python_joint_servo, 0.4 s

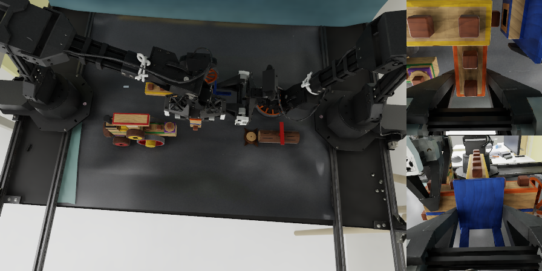R joints -1 14 58 0 -74 0, 3 -35 143, 0 100 2, 100 0 0, 50. L joints -10 21 -8 4 78 -100, -63 16 139, 6 0 -100, 0 -100 0, 31. Camera -307 -14 811, 27 1 -96, 7 -100 1
right.servo_j([-0.009, 0.248, 1.014, -0.004, -1.283, 0.001])
right.gripper.move(0.050)
left.servo_j([-0.170, 0.364, -0.138, 0.062, 1.357, -1.744])
left.gripper.move(0.031)

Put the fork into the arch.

right.servo_j([-0.008, 0.255, 1.001, -0.001, -1.275, 0.001])
right.gripper.move(0.006)
left.gripper.move(0.000)
